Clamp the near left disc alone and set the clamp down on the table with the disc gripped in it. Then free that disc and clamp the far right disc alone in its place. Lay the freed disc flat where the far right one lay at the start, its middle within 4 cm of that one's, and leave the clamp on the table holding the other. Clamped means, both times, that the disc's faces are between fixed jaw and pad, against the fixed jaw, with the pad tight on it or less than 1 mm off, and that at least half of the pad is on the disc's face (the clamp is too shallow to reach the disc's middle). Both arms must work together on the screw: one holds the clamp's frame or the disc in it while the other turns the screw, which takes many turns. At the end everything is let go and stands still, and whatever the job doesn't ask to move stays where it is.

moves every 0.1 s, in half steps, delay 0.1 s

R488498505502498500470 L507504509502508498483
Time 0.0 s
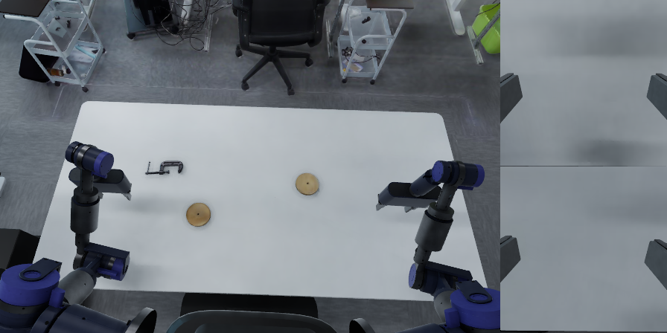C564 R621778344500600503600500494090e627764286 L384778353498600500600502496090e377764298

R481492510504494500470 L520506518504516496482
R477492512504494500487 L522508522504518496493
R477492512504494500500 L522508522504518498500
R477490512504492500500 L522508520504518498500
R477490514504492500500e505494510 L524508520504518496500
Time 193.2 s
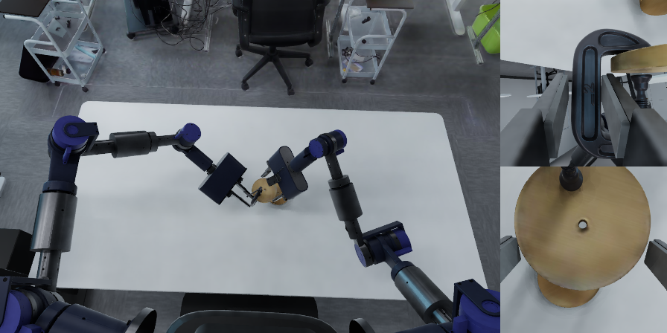C564 R516786366462592499460484590089e587755303 L501783351573550454558489580023e382691353

R492498503
R492498503
R490498505
R490500505
R492500503
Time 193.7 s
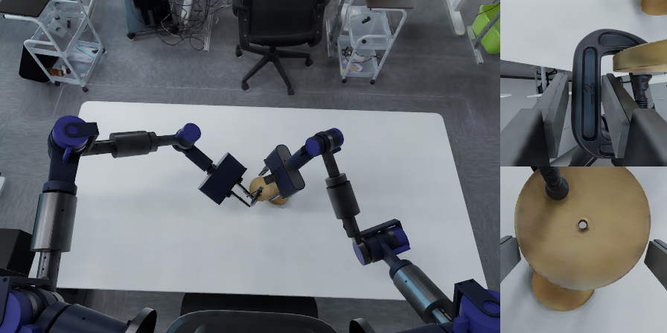C564 R514785367462592499461484591089e585753304 L501783351573550454558489580023e382691353

R494498503
R494498503
R494500503
R494500503
R494498503
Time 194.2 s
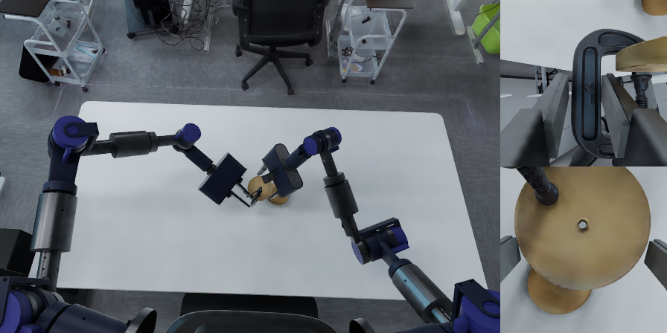C564 R512785368462592500461484591089e584753304 L501783351573550454559489580023e382691353

R494498503
R494500503
R494500503
R494500503
R496498500
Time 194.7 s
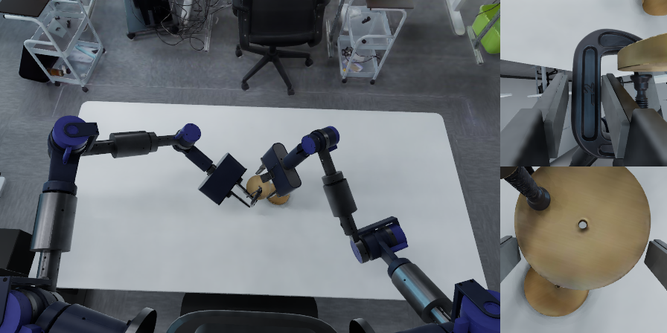C564 R511785369462592500461484591089e583752305 L501783350573550454559489580023e382691353

R496498502
R494500503
R494500501
R494500501
R496498502
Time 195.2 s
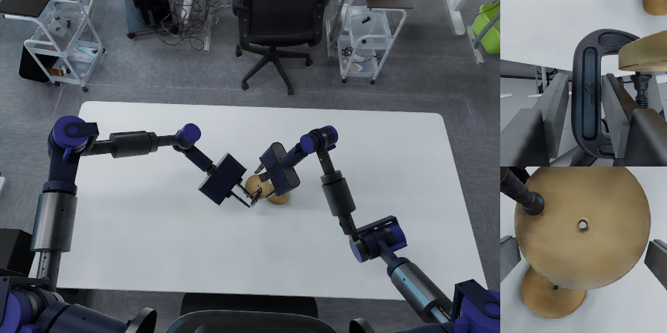C564 R510785369462592500461484591089e582751305 L501783350573550453559489580023e382691353

hold
hold
hold
hold
R504500502500500500514
R508498503
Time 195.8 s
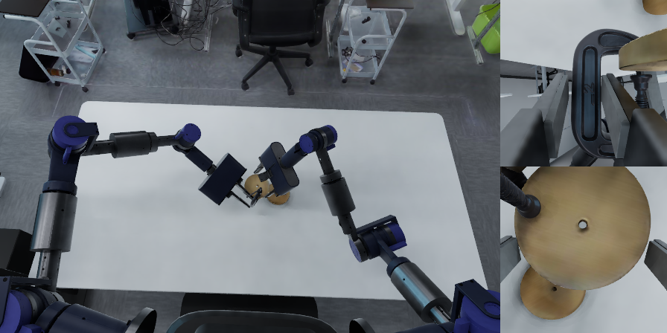C564 R510785370462592499461484591090e582751305 L501783350573550453559489580023e382691353

R512492503
R512488503
R508482501
R506476499
R506472497
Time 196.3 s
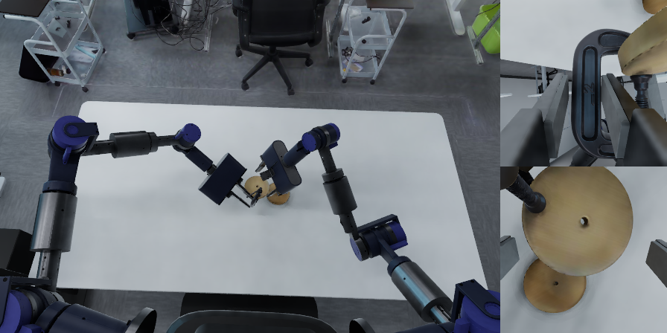C564 R511782370462592499460484590092e583750306 L501783350573550453559489580023e382691353

R504472498
R504472498
R502472496
R502484498
R502484498
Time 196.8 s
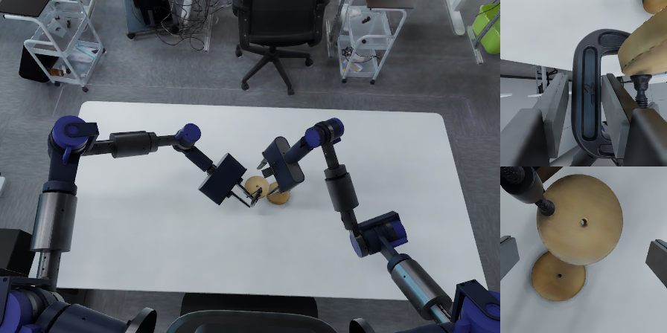C564 R512775369462592499460484590092e582748309 L501783350573550453559489580023e382691353

R502476496
R502470498
R502472498
R502472496
R502472496
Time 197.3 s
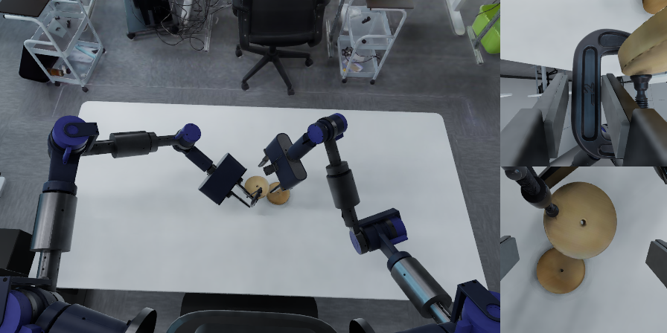C564 R513769368462592499461484591092e582747310 L501783350573550453559489580023e382691353

R502472496
R502472496
R502472498
R502472498
R503474494500506500460
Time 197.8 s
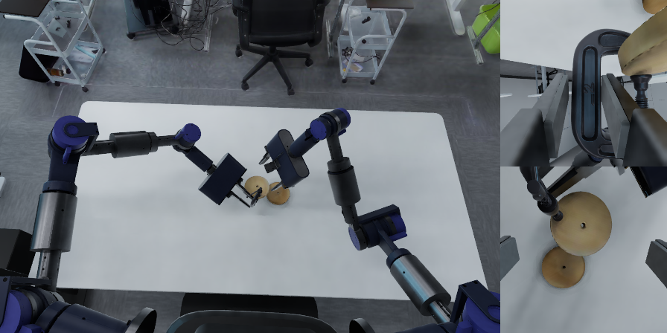C564 R514761367462592499461484591092e580744312 L501783350573550453559489580023e382691353

R503474490500514502460
R503484488500518502477
R503494488498520502494
R503498488498522504500
R503498488498522504500
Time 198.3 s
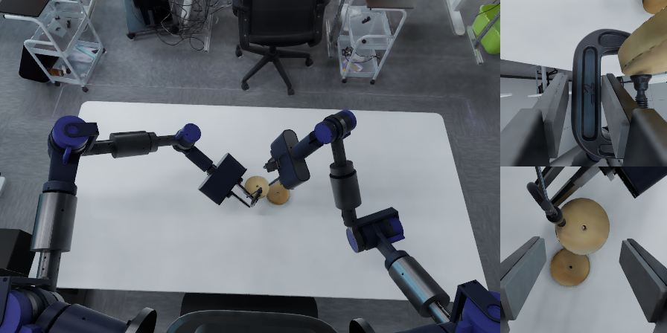C564 R514757365460592505475484595052e579746310 L501783350573550453559489580023e382691353

R503500486498526504500
R503500484498532504500
R502502482498534504500
R502504482498530504500
R503504488498518502500
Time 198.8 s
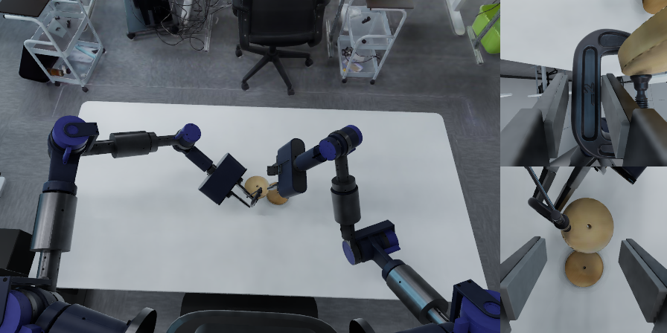C564 R515757360460590515505486599052e577751302 L501783350573550453559489580023e382691353

R503502490498518502500
R503500488498522504500
R503502488498520502500e509512487
R501502490498518502500e511510493
R503502492500518502500
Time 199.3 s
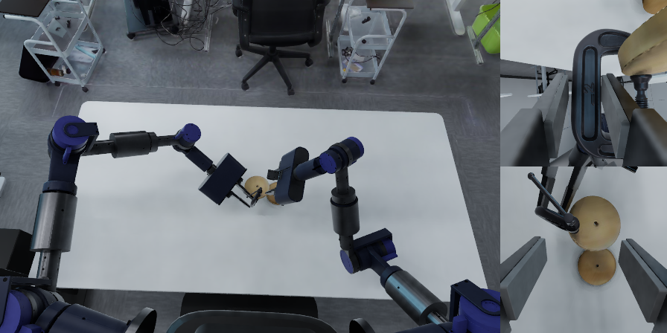C564 R515757357460590520521488597052e576754297 L501783350573550453559489580023e382691353

R503502492500518502500
R501502492500514502500
R501500492500512502500
R501500492498512502500e512506501
R501502494498512502500e516504505
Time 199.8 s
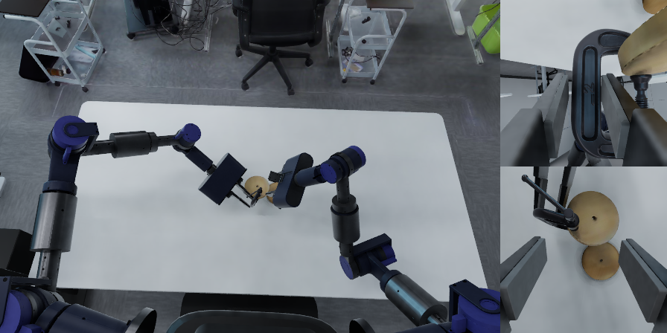C564 R516757355462589525535489593052e576756294 L501783350573550453559489580023e382691353

R504502496500510500500
R504500496500510500500
R502500496500508500500
R502502496500506500500
R502502496500506502500e514502505
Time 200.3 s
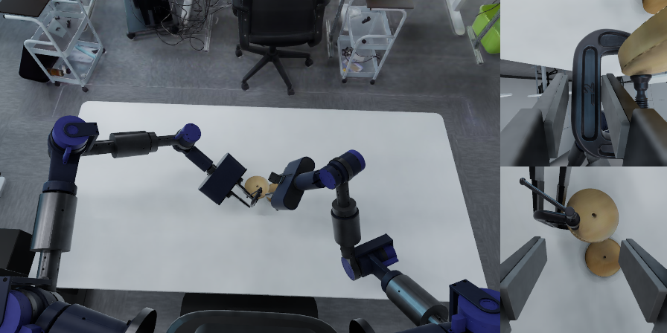C564 R517757355463589529544489589052e577757294 L501783350573550453559489580023e382691353

R502500496500508502500e517502507
R502500496500508500500
R502500496498508500500
R502500496498508500500
R502502496500508502500
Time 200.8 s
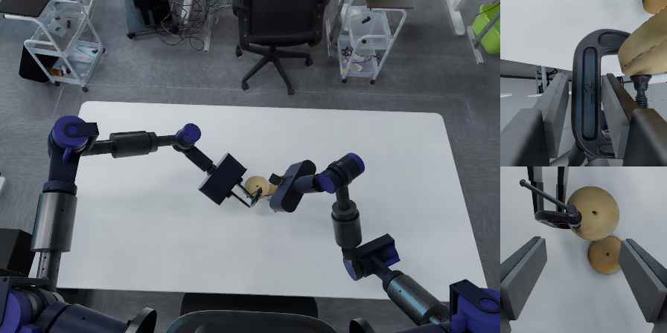C564 R517757354465588530551491586052e579758293 L501783350573550453559489580023e382691353

R502502496500508502500e512504501
R502502496500508500500e513502507
hold
hold
hold
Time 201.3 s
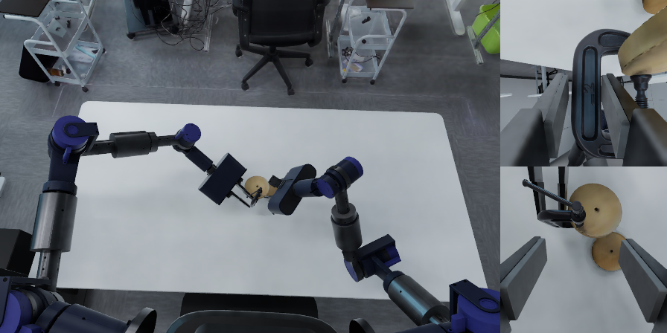C564 R517757352466588532555492583052e579759293 L501783350573550453559489580023e382691353

hold
R490502495500500500460
R477504492500500500460
R475506490500500500467
R473504488500500502484
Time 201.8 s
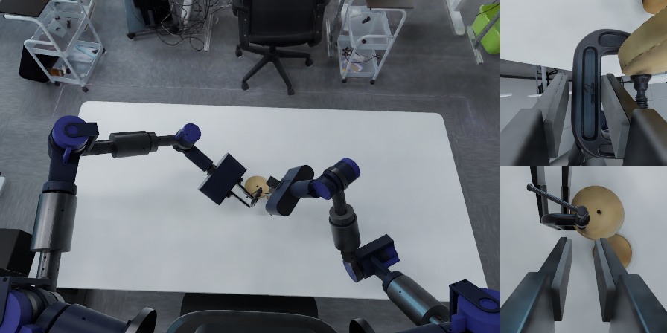C564 R514758351466588532555491583009e579759292 L501783350573550453559489580023e382691353

R475504490e505500506
R479512494e513502507
R484518497
R492524501
R496528502
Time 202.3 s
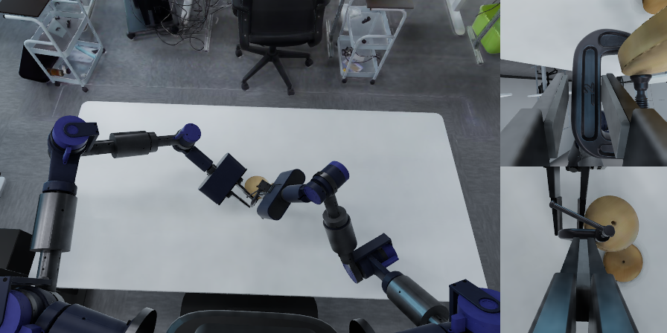C564 R508760349465588533555492583000e579759292 L501783350573550453559489580023e382691353

R498528504
R498528504e524510498
R500518502e520504504
R493504507
R481496514
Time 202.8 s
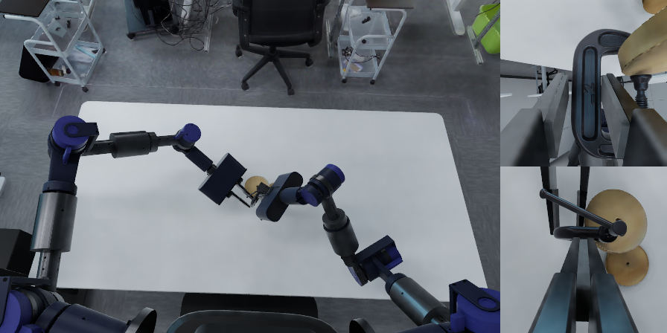C564 R508767351465588532556492583000e581761291 L501783350573550453559489580023e382691353

R477496516
R475496516
R475494516
R475494516e496486522
R475496516e498484524
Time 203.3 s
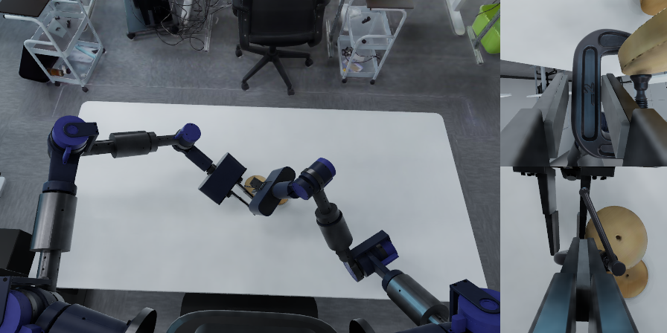C564 R502766354465588532556492583000e578758293 L501783351573550454558489580023e382691353

R479496512
R489496517
R494496525
R496496518
R505498516
